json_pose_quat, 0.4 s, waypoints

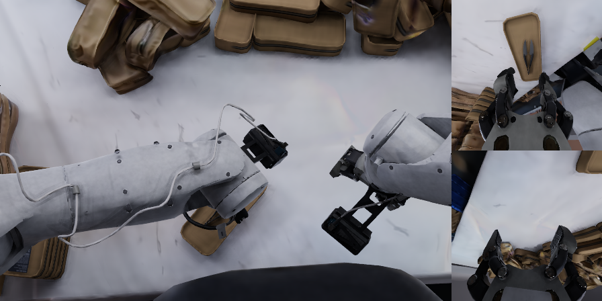R 333 -237 157, 1 -1 -100, 71 71 0, 105. L 332 3 125, 1 -1 -100, -82 -58 -1, 47. Camera 183 13 1051, 25 -2 -97, -9 -100 0
{"right": {"position": [0.333, -0.237, 0.157], "rotation": [0.006, 0.381, 0.924, -0.004], "gripper": 0.105}, "left": {"position": [0.332, 0.003, 0.125], "rotation": [0.001, 0.888, -0.460, 0.008], "gripper": 0.047}}

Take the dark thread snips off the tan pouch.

{"right": {"rotation": [0.005, 0.383, 0.924, -0.002], "gripper": 0.106}, "left": {"position": [0.330, 0.001, 0.117], "rotation": [0.001, 0.886, -0.463, -0.001], "gripper": 0.046}}
